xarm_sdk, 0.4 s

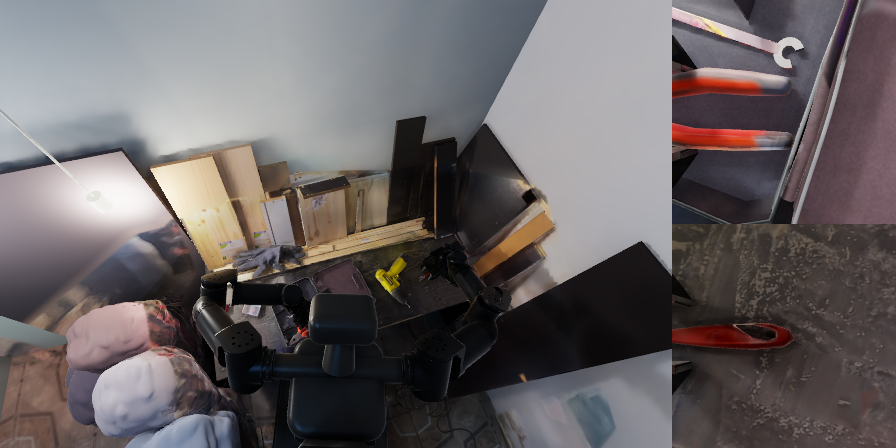R 461 -401 12, 0 1 -100, -83 -55 0, 39. L 209 112 18, 0 1 -100, -68 -74 -1, 50. Camera -95 18 1393, 50 0 -87, 3 -100 2
right.set_servo_cartesian([460.6, -401.4, 11.6, -179.8, 0.2, -56.5])
right.set_gripper_position(311)
left.set_servo_cartesian([209.1, 112.3, 17.9, -179.7, 0.2, -42.6])
left.set_gripper_position(399)

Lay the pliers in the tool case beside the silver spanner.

right.set_servo_cartesian([459.9, -401.3, 11.3, -179.9, 0.1, -56.4])
right.set_gripper_position(266)
left.set_servo_cartesian([209.1, 112.3, 17.9, -179.8, 0.3, -42.6])
left.set_gripper_position(305)
